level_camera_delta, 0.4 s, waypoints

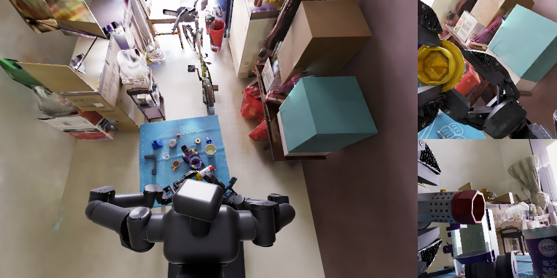R -41 1167 197, -72 -20 67, -26 97 0, 59. L -82 1157 172, 81 22 54, 19 78 -59, 54. Camera 1341, -1 94 35, 100 1 0

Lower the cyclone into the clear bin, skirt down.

R505502496500500500504 L500500500500500500459
